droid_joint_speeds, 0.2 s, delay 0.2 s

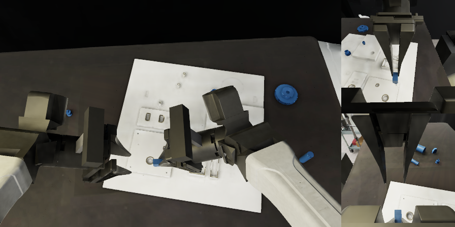R joints 18 99 70 -31 -55 -55, 329 -19 116, 2 86 -51, 100 -3 0, 9. L joints -11 99 75 -48 58 69, 325 62 134, 0 -86 -50, -100 0 0, 35. Camera 154 -14 735, 42 -4 -91, -7 -100 1

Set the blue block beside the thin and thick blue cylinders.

[0.00, 0.00, 0.00, 0.00, 0.00, 0.00, 0.97, 0.00, 0.00, 0.00, 0.00, 0.00, 0.00, 0.54]
